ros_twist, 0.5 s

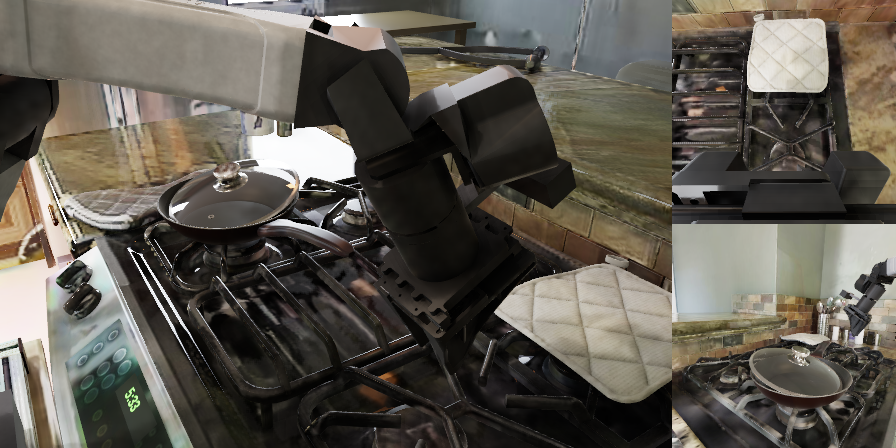R 406 -229 127, 51 3 -86, 1 -100 -3, 37. Camera 136 -523 445, 45 77 -45, 86 -50 0

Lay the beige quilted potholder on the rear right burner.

twist: {linear: {x: 0.004, y: 0.000, z: -0.030}, angular: {x: 0.01, y: 0.34, z: 0.00}}
gripper: {position: 0.039}
